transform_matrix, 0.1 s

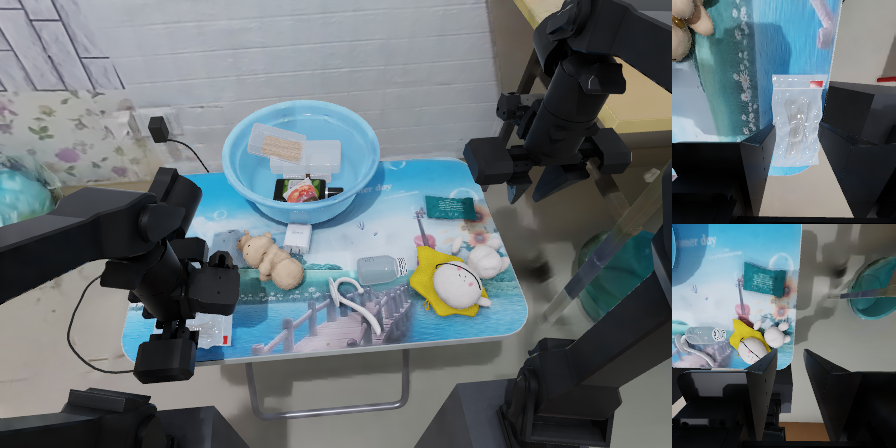R 264 -274 143, -1 0 -100, 2 -100 0, 30. L 167 193 28, 0 0 -100, -100 0 0, 41. Camera -97 9 578, 61 -4 -79, -8 -100 -1
right matrix: 1.000 0.021 -0.006 0.264 0.021 -1.000 0.002 -0.274 -0.006 -0.002 -1.000 0.143; gripper: 0.030
left matrix: -0.002 -1.000 0.003 0.167 -1.000 0.002 -0.005 0.193 0.005 -0.003 -1.000 0.028; gripper: 0.041

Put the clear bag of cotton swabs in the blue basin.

right matrix: 1.000 0.021 -0.006 0.263 0.021 -1.000 0.001 -0.274 -0.006 -0.001 -1.000 0.144
left matrix: 0.033 -0.999 -0.002 0.175 -0.999 -0.033 -0.016 0.186 0.016 0.003 -1.000 0.079; gripper: 0.032
